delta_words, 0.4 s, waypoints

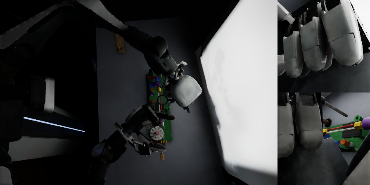R 99 578 35, 93 22 -31, -32 -1 -95, 88, tips 27 131 70, 32 14 79, 22 72 5, 35 72 -11, 51 70 -24. L 144 628 166, -35 86 -37, 73 0 -68, 15, tips 37 -92 70, 37 -49 71, 19 -71 12, 34 -70 -2, 41 -78 -26. Camera 866, 0 96 29, 100 0 0

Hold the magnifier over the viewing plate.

R right 1 down 1 near 1 tipaway 0 open 5t500500500i500500500 L right 5 down 28 near 4 tipnear 1 tipleft 1 close 15t500500500i500500500
